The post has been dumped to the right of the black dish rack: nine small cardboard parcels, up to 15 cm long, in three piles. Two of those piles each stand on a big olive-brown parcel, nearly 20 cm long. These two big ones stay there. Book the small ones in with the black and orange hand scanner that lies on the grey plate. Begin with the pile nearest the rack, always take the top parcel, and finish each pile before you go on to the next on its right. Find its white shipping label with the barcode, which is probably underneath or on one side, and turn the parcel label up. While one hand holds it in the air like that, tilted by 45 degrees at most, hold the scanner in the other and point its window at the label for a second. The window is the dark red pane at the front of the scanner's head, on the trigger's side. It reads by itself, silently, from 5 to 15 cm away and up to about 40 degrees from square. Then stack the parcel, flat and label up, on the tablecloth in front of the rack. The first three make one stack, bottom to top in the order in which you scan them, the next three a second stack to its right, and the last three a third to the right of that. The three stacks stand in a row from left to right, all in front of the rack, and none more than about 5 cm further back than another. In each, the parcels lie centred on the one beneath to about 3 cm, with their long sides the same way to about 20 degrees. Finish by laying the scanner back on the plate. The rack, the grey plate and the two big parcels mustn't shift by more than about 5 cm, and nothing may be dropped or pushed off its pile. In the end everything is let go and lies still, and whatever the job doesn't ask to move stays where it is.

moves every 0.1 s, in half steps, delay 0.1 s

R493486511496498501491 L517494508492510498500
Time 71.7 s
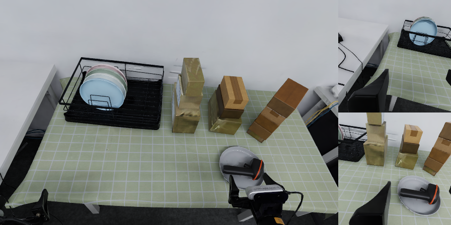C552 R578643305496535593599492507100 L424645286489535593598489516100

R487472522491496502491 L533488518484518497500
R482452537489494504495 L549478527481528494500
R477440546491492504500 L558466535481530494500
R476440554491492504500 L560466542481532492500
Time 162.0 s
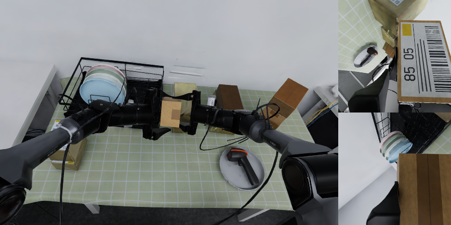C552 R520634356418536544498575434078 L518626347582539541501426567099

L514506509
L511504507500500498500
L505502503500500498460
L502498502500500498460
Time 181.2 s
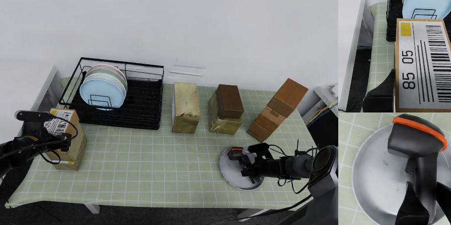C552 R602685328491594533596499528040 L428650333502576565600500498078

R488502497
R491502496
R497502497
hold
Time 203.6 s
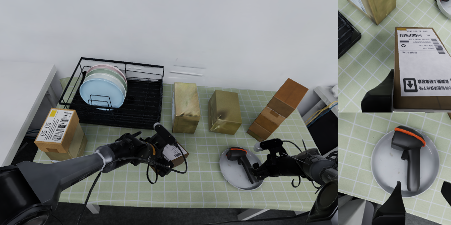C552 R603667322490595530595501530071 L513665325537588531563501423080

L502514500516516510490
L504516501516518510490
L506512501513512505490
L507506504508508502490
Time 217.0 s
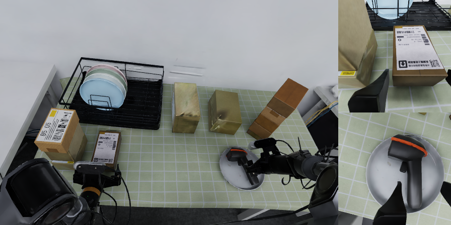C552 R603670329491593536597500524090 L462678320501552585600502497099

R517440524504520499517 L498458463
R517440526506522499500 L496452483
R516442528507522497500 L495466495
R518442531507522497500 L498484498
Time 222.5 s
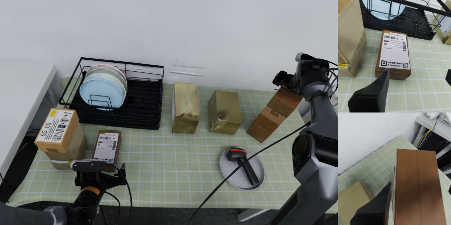C552 R631623380541578547576499435099 L472665317515558580597475499099

R506516510497500505500 L561460513480498459500
R510524512495502505500 L559458513480498461500
R515534516493504505500 L559458513480498461500
R516538518491506502500 L559456513480500461500
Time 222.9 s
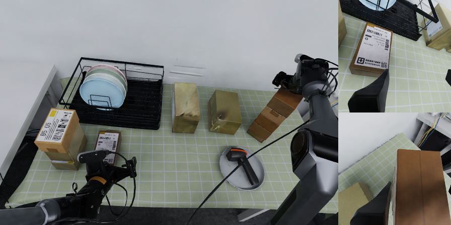C552 R633627382540580545576499435099 L482659319527562573590456504099

R516540518491506502500 L559454513480500461500
R510524510494504501500 L557452513480500463500
R505510503 L559450513479500465500
R502500500500502500460 L557448513479500465500
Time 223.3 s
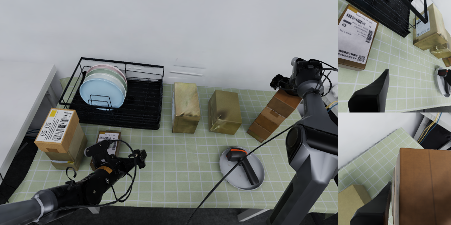C552 R635633384539583540575497433092 L492651321541564565577438512099

R502496500500502500460 L555448512479500465500
R502496500500502500460 L555446512479500465500
R500496500500502498460 L555446512479500465500
R500480500505500495460 L555446512477500466500
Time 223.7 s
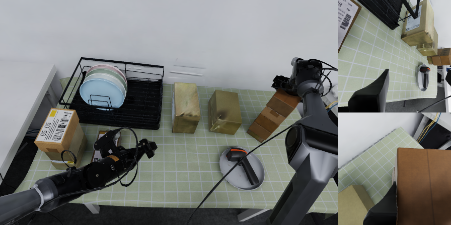C552 R635632384539583540574497433082 L500644322552563558566427520099

R500464500508500492460 L553448510477500466500
R490450500513498495490 L553452510474500468500
R478436499520496500490 L553454512474500468500
R455438498526496514490 L553454512474500468500
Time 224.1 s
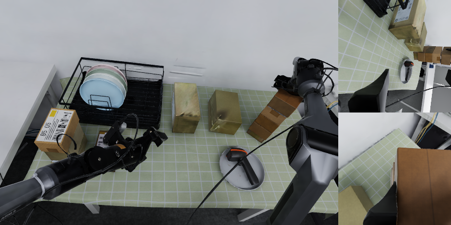C552 R635629383541581541573497432082 L508636323563559551551419530099

R435448498529494527490 L553454512476502470500
R421464495531494536490 L553454512474502470500
R417472494530494539490 L553454512474502470500
R420476490528494539490 L552454514474502470500
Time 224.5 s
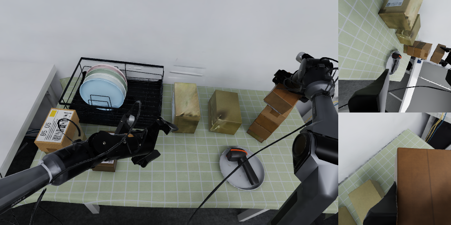C552 R623624380524581553572521435082 L518627324574553542536417542099

R425476489528496539490 L554454514474502472500
R425478487526496539490 L556456517476502472500
R425480487526498539490 L558460517475500474500
R425484485526500539490 L557474521480500479500
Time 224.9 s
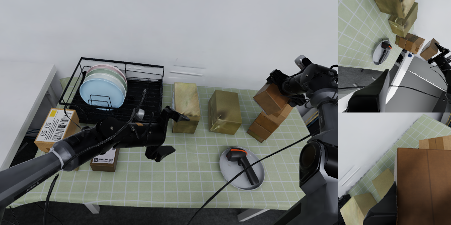C552 R612624377508579560567541438082 L526621327581547536525418551099

R428488484524502538490 L556488523485502484500
R433492481523504536490 L552502522492502492500
R435494479523506536490 L551512520495502495500
R437498478521508535490 L534510512
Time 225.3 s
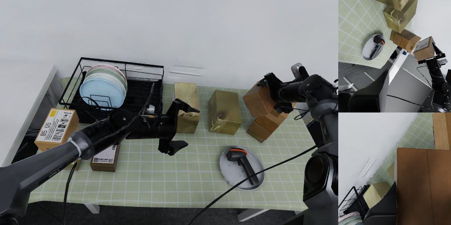C552 R601625372493574567555559441082 L534620331583544534519420557099

R438498476519508535490 L519504506
R436498474517510535490 L509498506
R436500474515510534490 L505496505
R437500472513510534490 L505496505
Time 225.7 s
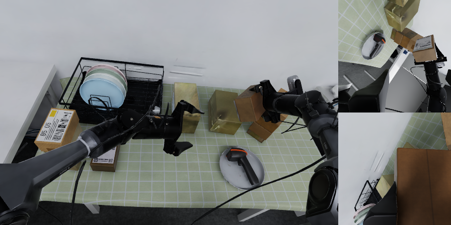C552 R590629366482567572537572442082 L536621331583544533519420557099

R437502470511510533490 L505498505
R439502468511512533490 L503498505
R440502466510512531490
R442502465508512530490
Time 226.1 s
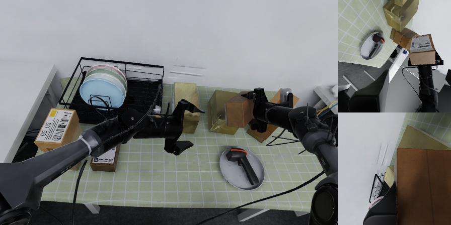C552 R580631360475561575519579442082 L536621331583544533519420557099

R443502463507512532490
R443502461505512532490
R446502459505512532490
R463496473505510522490
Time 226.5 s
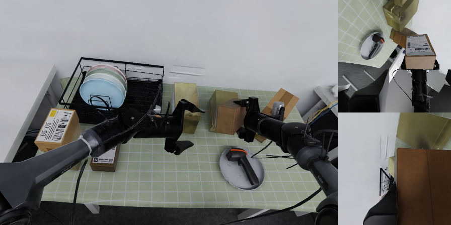C552 R571633353469556577502581442082 L536621331584544533519420557099

R468496477504508519490
R470498477504508517490
R469500475502508519490
R475498482503506515490
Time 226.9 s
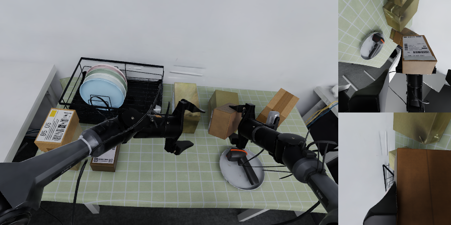C552 R567634349468553578493581442082 L536621331584544533519420557099

R479496485503506513490
R483494486504504511490
R483496486502504509490
R482496488502502509490
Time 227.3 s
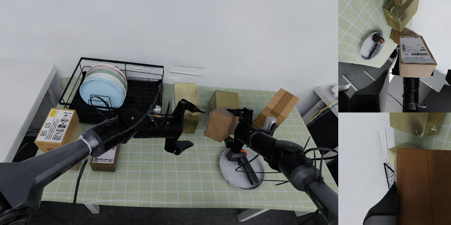C552 R564635347467551580487581443082 L536621331584544533519420557099

R482496488502502509490
R484496488502504511490
R484496488502504509490
R490496492501502506490
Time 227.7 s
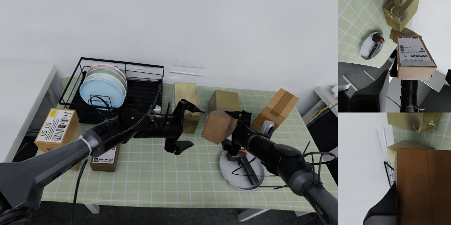C552 R562635345466550580483580443082 L536621331584544533519420557099

R493494494
R495494497
R494494499
R496494499
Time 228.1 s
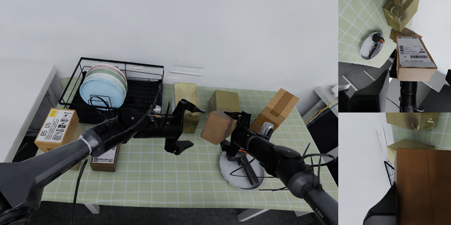C552 R562635344466550580481580443082 L536621331584544533519420557099

R496494499
R496496499
R496496499
hold
hold
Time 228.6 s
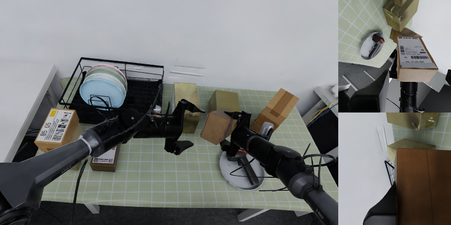C552 R561634344466549580481580443082 L536621331584544533519420557099

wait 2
L518496500
L534492502
L541492501
L539496500
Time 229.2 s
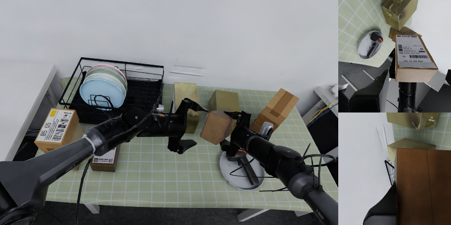C552 R561634344466549580481580443082 L540620332584543532518420558099

L528502504
L519506506
L515508507
L513506507
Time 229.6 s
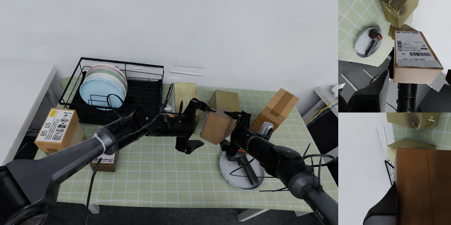C552 R561634344466549580481580443082 L545621332584544532519421558099

L521510509
L526514510
L534518514502502502500
L534518514
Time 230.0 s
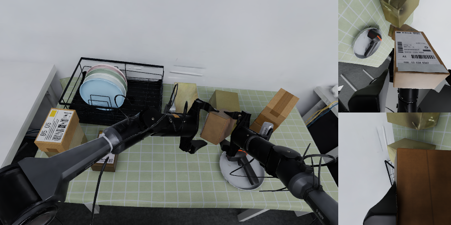C552 R561634344466549580481580443082 L549623334584544532519421558099

L532516513
L525514506
L522512503
L518510502
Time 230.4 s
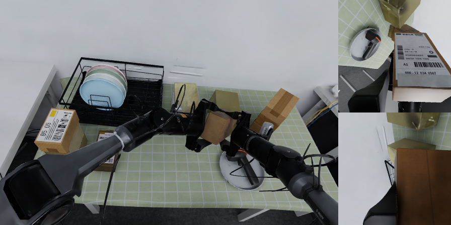C552 R561634344466549580481580443082 L553625336584544532520421558099

L518508502
L516508502502502500500
L518508502
L514508501
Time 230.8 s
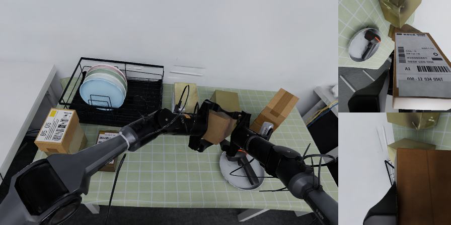C552 R561634344466549580481580443082 L555627337584544531520421558099

L511504498502502500460
L505502497502502502460
L503498497502502502460
L503500495502502502460
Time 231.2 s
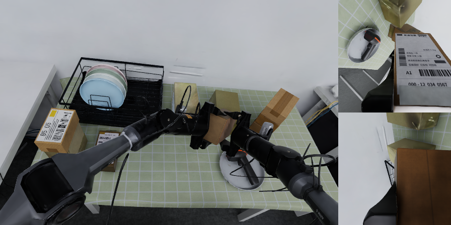C552 R561634344466549580481580443082 L556627337584544531520421558078

L503500497502502500460
L503500497502502500460
L503500497
L503500497
L503500497
L503500497
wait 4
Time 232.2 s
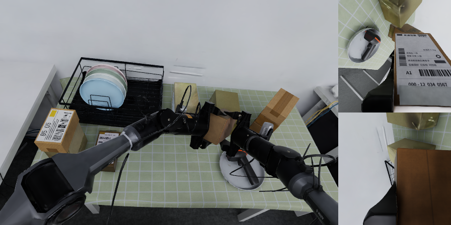C552 R561634344466549580481580443082 L556627337584544531520421558078

hold
hold
hold
R500500500502500500518
R500500500502500500518
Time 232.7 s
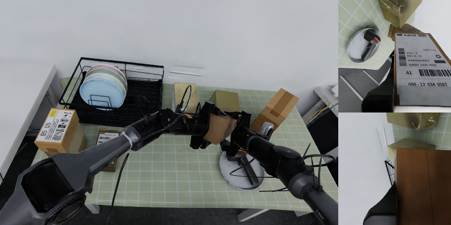C552 R561634344466549581482581444090 L557627337584544531521420556078

R500502498500500500515
R498504498 L495496505496496499490
R498504498 L492496510495494497490
R498504498 L492494508495494497490
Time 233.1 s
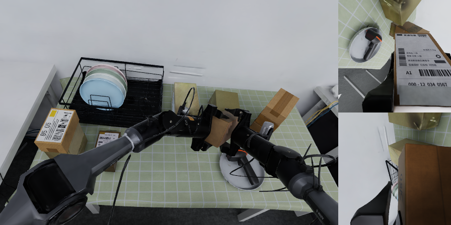C552 R561634345466548581481581444099 L557628336584545530523420556078

R500504498 L492494508
R500504498 L494494507
R500504498 L495496505
R505494485 L497494503
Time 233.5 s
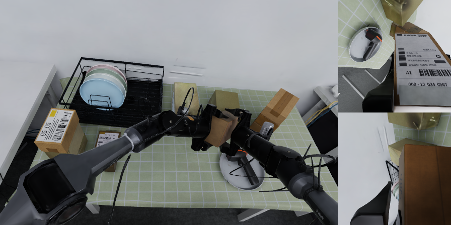C552 R561634344466548581480580444099 L557628336584545530522421557078

R512486472 L497496503
R518478457 L498496502
R523474450 L498496502
R529476445499498496500
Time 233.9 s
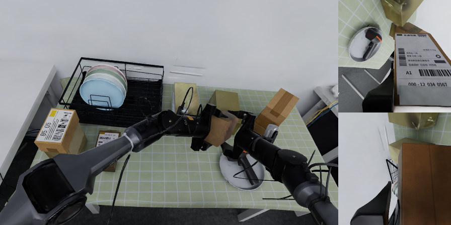C552 R563630339466548581480581444099 L557627336584545530521421558078

R531478445499498494500
R538494449498490483500
R543508454496484472500
R541520462496476464500 L492508498510506508490
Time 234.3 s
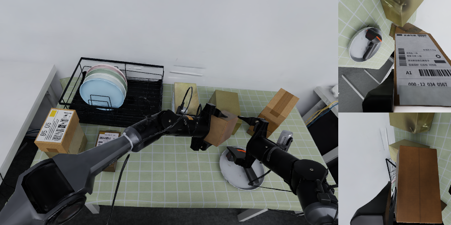C552 R569628330466551579488581443099 L557628336584545530521421558078

R537520471497472458500 L485516495519512516490
R533520481499470459471 L477526493527518526490
R534524485497468458471 L472530490532522532490
R533528489497468460484 L468532489536526533490
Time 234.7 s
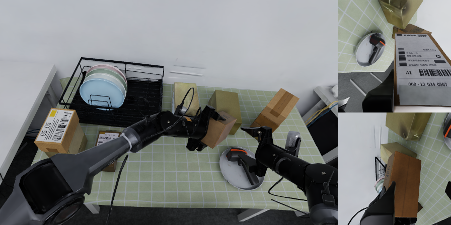C552 R574631325466560572519580443071 L553632335581551529536418544078

R533530491496466462500 L466534488536526533490
R532532493496466462500 L468534489536526533490
R532532495498466463500 L467534491535526535490
R534532495498466465500 L467534491533528534490
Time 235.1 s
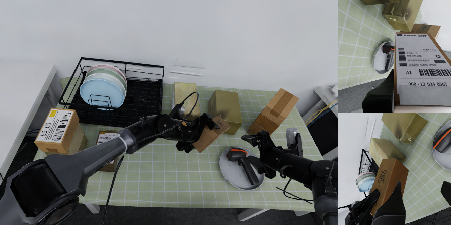C552 R578636324466568565542573446071 L548637334576558528553419525078

R535532498498464465500 L465534490533528534490
R536532496496464464500 L465534490534528532490
R534532495498464465500 L465534490534526532490
R536532496497464467500 L465532492536526533490
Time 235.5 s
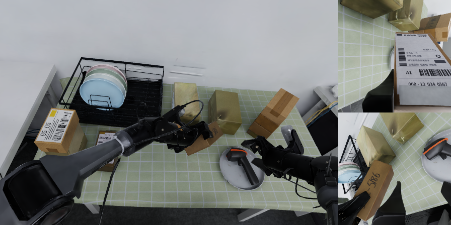C552 R583641323467576556565562456071 L543642332570566527568427502078

R538532496497464467500 L466530497536526533490
R539532499498464465500 L467530501536528531490
R540532497498464465500 L467528499536528531490
R541534499498464465500 L467528499536528531490
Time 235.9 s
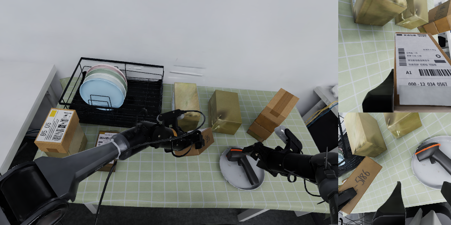C552 R587646321469582548582549470071 L536648331562573529578441479078

R543534499500462465500 L467528499536528531490
R543534499500462465500 L470528497536530531490
R543532499500462465500 L472528496534530530490
R545532502499464467500 L472528496535532528490
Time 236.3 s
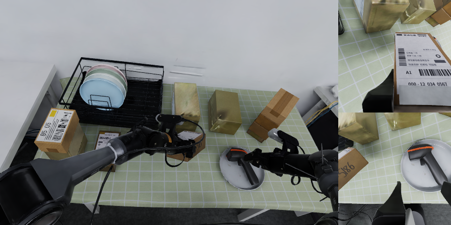C552 R592652320474588539595531492071 L529654330554578533581463455078

R545534502499464467500 L472528496535532528490
R545536502499462467500 L472526498535532528490
R545536502500462465500 L472526498535532528490
R542542503499462467500 L471526500535534528490
